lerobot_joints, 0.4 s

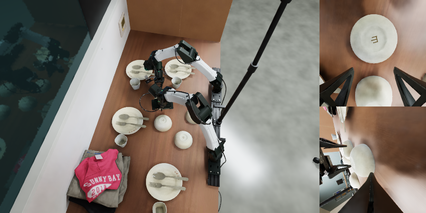R joints -9 142 108 -80 -46 -35, 399 -183 37, -18 76 -63, 20 -60 -78, 0. L joints -36 124 92 -46 9 40, 358 -36 48, 8 -26 -96, -97 -24 -1, 88. Camera 255 695 1252, 8 -52 -85, -99 -16 0
{"right_j1.pos": -8.8, "right_j2.pos": 142.3, "right_j3.pos": 107.8, "right_j4.pos": -80.0, "right_j5.pos": -46.1, "right_j6.pos": -35.2, "right_grip.pos": 0, "left_j1.pos": -35.8, "left_j2.pos": 124.4, "left_j3.pos": 92.0, "left_j4.pos": -46.3, "left_j5.pos": 8.9, "left_j6.pos": 40.0, "left_grip.pos": 93}

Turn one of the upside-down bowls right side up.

{"right_j1.pos": -7.2, "right_j2.pos": 143.4, "right_j3.pos": 103.1, "right_j4.pos": -74.5, "right_j5.pos": -47.1, "right_j6.pos": -32.3, "right_grip.pos": 0, "left_j1.pos": -36.9, "left_j2.pos": 128.8, "left_j3.pos": 91.6, "left_j4.pos": -42.2, "left_j5.pos": 8.4, "left_j6.pos": 38.2, "left_grip.pos": 93}
